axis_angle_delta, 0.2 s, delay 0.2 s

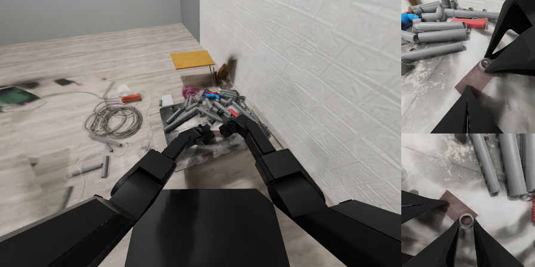R 598 -107 32, 32 23 -92, 60 -80 0, 25. L 598 -43 15, 50 -58 -64, -76 -66 1, 0. Base. Camera 219 24 640, 52 -1 -86, -1 -100 0

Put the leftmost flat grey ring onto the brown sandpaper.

right position: -0.4 0.6 -1.3; rotation: 0.02 1.00 -0.01 0.6; gripper: 1.8
left position: -0.2 0.1 -0.3; rotation: 0.85 0.51 -0.08 1.1
base: 0.0 0.0 0.0
